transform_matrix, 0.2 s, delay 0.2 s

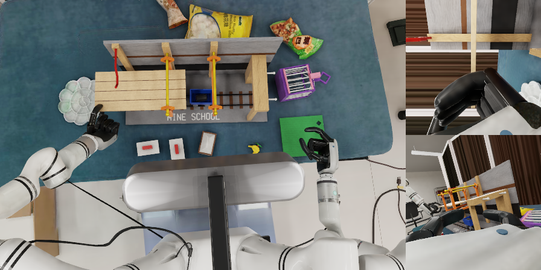R 310 -314 162, 66 70 26, 75 -61 -26, 29, tips 1 99 119, -13 126 147, -18 70 92, -34 75 80, -51 77 69. L 465 291 159, 100 -6 0, 0 0 -100, 5, tips -3 102 110, 16 111 142, 20 69 88, 37 74 78, 53 78 69. Camera 193 3 1127, 15 -1 -99, -10 -100 0
right matrix: 0.020 0.748 0.663 0.310 -0.364 -0.612 0.702 -0.314 0.931 -0.256 0.260 0.162; gripper: 0.029; thumb: 0.001 0.099 0.119; index: -0.013 0.126 0.147; middle: -0.018 0.070 0.092; ring: -0.034 0.075 0.080; little: -0.051 0.077 0.069
left matrix: -0.064 0.001 0.998 0.465 -0.998 0.000 -0.064 0.291 0.000 -1.000 0.001 0.159; gripper: 0.005; thumb: -0.003 0.102 0.110; index: 0.016 0.111 0.142; middle: 0.020 0.069 0.088; ring: 0.037 0.074 0.078; little: 0.053 0.078 0.069

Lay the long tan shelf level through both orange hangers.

right matrix: 0.020 0.748 0.663 0.310 -0.365 -0.612 0.702 -0.314 0.931 -0.256 0.261 0.163; gripper: 0.034; thumb: 0.001 0.100 0.119
left matrix: -0.073 0.004 0.997 0.462 -0.997 -0.005 -0.073 0.255 0.004 -1.000 0.004 0.159; gripper: 0.000; thumb: -0.003 0.101 0.110; index: 0.016 0.112 0.142
